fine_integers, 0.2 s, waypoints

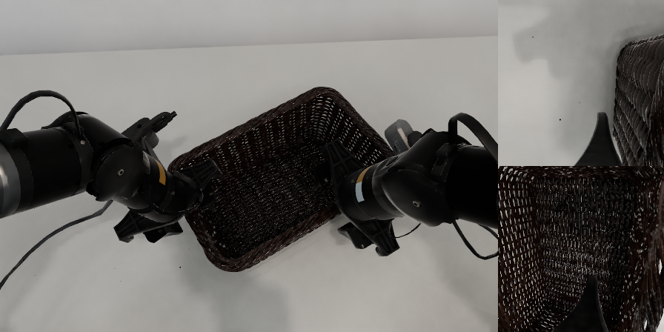R 242 -105 87, 29 23 -93, -82 -44 -37, 60. L 240 92 80, 17 -23 -96, 48 -83 28, 50. Camera 7 -10 606, 50 4 -87, -2 -100 -5
24159,-10502,8723,-23921,14137,-1897,5999,23972,9163,8021,27738,7435,1522,4953

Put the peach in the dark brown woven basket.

23351,-13019,13012,-24516,13858,-1864,8776,23195,10674,11847,27741,7412,1499,5470
